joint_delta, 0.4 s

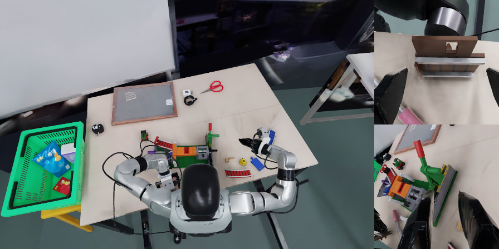R joints -17 -64 -19 2 84 73 26, 302 -208 176, 60 68 -43, 39 -71 -58, 27. L joints -73 74 -102 -15 -9 -35 -65, 113 136 34, -52 -18 -84, -33 94 0, 79. Camera -153 31 1095, 51 2 -86, -1 -100 -2

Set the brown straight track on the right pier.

R500500500500500500500501 L510495497494523507513499
